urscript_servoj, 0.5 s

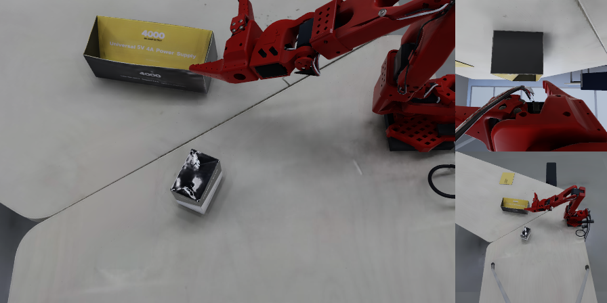R joints 11 -5 53 -19 -87, 272 -63 73, 86 -17 -47, 19 98 -2, 104. Camera 212 262 527, 5 -38 -92, -100 0 -5
servoj([0.1871, -0.0921, 0.9187, -0.3376, -1.5202])
rq_move(21)

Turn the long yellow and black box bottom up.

servoj([0.1694, 0.4372, 1.0103, -1.2258, -1.5339])
